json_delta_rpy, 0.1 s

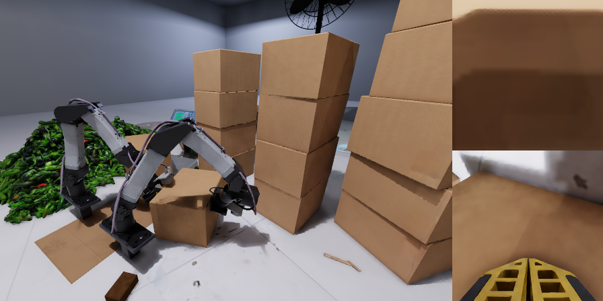R 276 -373 119, 31 58 -75, -81 -25 -53, 0. L 209 -149 118, 21 -59 -78, -94 -35 2, 94. Camera -238 -755 615, 78 50 -36, 54 -84 0

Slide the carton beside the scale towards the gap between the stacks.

{"right": {"position": {"x": -2.8, "y": 1.8, "z": 0.0}, "rotation": {"roll": 0.1, "pitch": 0.1, "yaw": -0.8}}, "left": {"position": {"x": -0.2, "y": 1.3, "z": 1.0}, "rotation": {"roll": 0.1, "pitch": 0.5, "yaw": -0.3}}}
